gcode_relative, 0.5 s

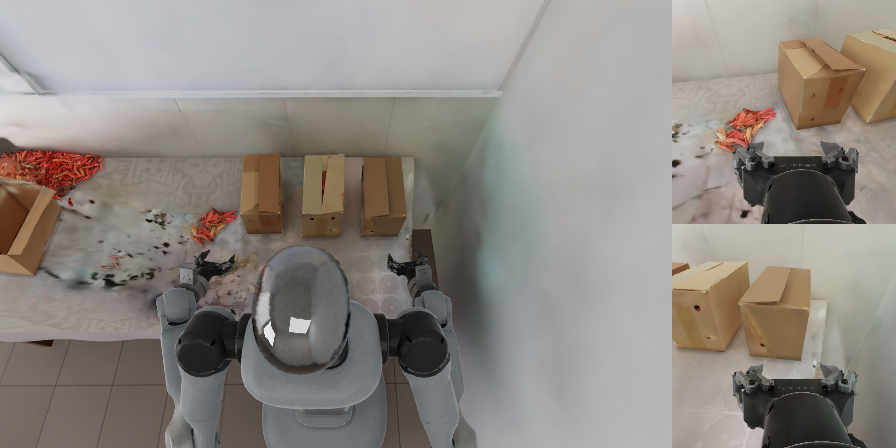R 354 -277 140, 81 12 -57, 15 -99 0, 90. L 353 350 134, 80 -13 -59, -17 -99 -1, 90. Camera -127 -45 1298, 45 0 -89, 0 -100 0

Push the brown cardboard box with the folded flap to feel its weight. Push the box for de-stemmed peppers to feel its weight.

T1 G91 G1 X31.5 Y31.9 Z-19.8 A-0.1 B0.2 C-4.3 S79.3
T2 G91 G1 X30.6 Y-63.7 Z-14.8 A0.0 B-0.8 C6.9 S82.1
